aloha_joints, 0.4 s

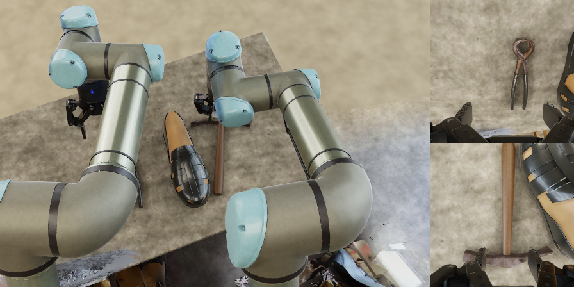R joints 97 -62 91 -119 -91 13, 619 -5 94, 0 0 -100, 8 100 0, 57. L joints 85 -63 80 -83 -95 170, 554 284 152, -41 -5 -91, 13 -99 0, 88. Camera -120 42 1461, 44 -2 -90, -4 -100 0
[1.485, -1.099, 1.397, -1.449, -1.656, 2.963, 1.00, 1.701, -1.080, 1.580, -2.075, -1.582, 0.225, 0.65]

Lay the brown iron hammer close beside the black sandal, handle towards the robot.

[1.485, -1.099, 1.397, -1.449, -1.656, 2.963, 1.00, 1.684, -1.140, 1.511, -1.947, -1.582, 0.208, 1.00]
